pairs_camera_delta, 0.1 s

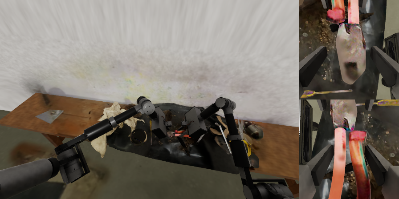R 183 197 771, -50 62 60, 4 -68 73, 38. L 111 201 772, 50 65 57, -4 68 -74, 55. Base. Camera 804, 0 -73 -68

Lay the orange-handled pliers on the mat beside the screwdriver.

R: position x=+0 y=+0 z=+0 rotation rx=-0.1 ry=+0.1 rz=+0.1 grip=-12 | L: position x=+2 y=+2 z=+2 grip=-1 | base forward=+0 left=+0 turn_left=+0.0
